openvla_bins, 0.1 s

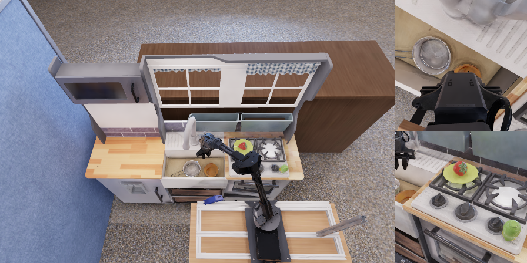R 40 121 1154, -2 59 80, 89 -36 29, 22. Camera 1057, -3 -54 -84

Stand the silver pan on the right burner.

121 133 133 127 127 128 99
